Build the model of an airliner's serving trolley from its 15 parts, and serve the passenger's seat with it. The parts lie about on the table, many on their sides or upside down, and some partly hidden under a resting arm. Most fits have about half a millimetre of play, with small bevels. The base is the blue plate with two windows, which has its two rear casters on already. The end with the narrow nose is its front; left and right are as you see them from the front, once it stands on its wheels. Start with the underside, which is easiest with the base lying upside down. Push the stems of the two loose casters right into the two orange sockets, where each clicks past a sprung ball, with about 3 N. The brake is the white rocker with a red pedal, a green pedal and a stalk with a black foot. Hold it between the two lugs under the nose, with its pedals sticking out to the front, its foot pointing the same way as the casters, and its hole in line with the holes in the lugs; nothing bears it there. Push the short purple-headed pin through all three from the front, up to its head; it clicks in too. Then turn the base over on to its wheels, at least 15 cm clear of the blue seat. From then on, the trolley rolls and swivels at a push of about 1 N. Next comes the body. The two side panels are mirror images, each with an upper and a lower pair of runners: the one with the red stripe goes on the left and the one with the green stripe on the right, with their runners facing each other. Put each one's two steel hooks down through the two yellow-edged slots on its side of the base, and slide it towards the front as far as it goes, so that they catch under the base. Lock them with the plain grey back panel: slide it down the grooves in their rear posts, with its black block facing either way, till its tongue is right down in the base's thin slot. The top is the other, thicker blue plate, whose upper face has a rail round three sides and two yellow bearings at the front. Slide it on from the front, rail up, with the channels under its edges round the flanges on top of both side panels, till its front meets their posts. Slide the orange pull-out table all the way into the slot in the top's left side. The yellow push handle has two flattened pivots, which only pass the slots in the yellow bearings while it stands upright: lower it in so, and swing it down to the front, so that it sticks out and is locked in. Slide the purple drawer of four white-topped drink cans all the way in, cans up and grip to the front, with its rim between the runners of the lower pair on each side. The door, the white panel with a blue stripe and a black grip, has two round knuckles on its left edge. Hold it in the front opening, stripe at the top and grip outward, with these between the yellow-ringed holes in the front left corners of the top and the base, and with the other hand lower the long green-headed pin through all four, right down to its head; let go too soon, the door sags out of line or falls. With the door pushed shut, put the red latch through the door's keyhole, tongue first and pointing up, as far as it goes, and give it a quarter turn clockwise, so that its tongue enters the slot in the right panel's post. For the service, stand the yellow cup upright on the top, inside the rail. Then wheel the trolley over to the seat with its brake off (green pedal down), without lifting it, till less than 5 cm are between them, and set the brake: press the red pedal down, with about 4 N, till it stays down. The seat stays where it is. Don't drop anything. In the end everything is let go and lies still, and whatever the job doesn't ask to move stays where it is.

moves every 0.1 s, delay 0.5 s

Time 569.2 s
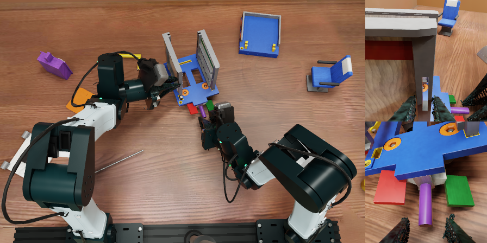C571 R517719329460551576592526530028 L498689343591527532533499406012

R496496510 L500502499
R497497507 L500502499
R498499504 L500502499
L500502499
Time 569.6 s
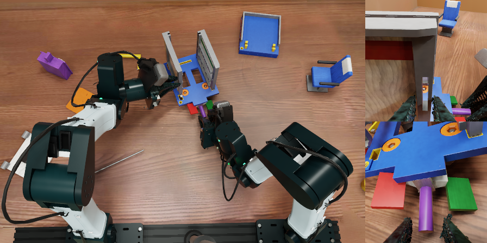C571 R516720330460551577592526530023 L498689343591526532533500406012

L500502499
L500502499
L500502499
L500501498
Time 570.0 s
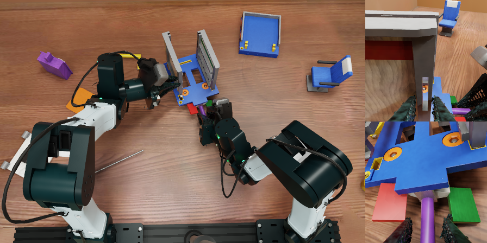C571 R515719332459549577591527531023 L498689343591526532533500406012

L500501498
hold
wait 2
R500500500500500500477
R501500500500500500477
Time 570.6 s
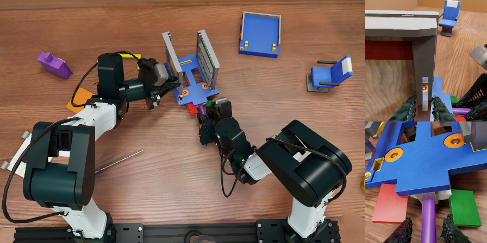C571 R515719332459549577591526532023 L498689343591526532533500406012

R500500500500500500490
R500500500500500500490
R500500500500500500490
hold
